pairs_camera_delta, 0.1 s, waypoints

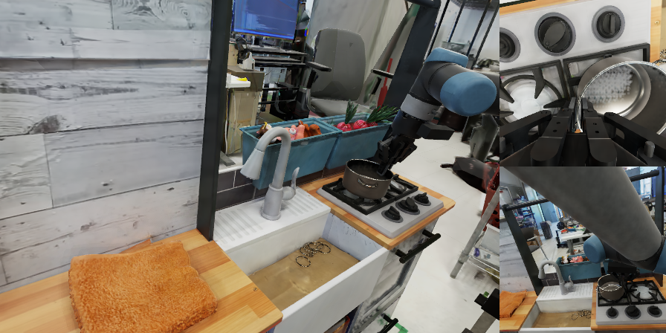R 354 4 818, -26 83 50, -88 2 -48, 6. Camera 509, 14 -89 -43

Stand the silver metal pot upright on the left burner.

position x=+0 y=-3 z=-2 grip=+14
